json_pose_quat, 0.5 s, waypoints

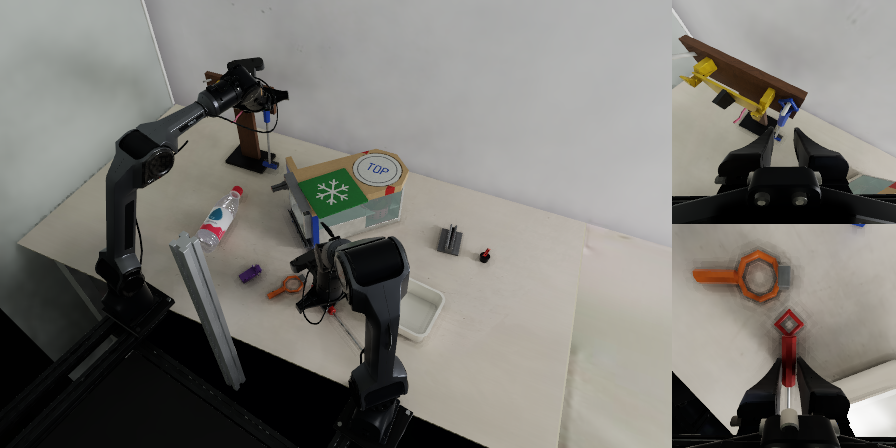R 189 -105 22, 7 10 -99, 85 -52 1, 17. L 528 240 267, 65 26 -72, 46 -88 10, 25. Camera -352 -370 993, 60 27 -75, 41 -91 0
{"right": {"position": [0.189, -0.105, 0.022], "rotation": [0.027, -0.870, -0.489, -0.054], "gripper": 0.017}, "left": {"position": [0.528, 0.240, 0.267], "rotation": [0.043, -0.895, -0.239, -0.373], "gripper": 0.025}}

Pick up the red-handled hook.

{"right": {"position": [0.191, -0.104, 0.014], "rotation": [0.029, -0.870, -0.490, -0.056], "gripper": 0.034}, "left": {"rotation": [0.045, -0.895, -0.239, -0.374]}}
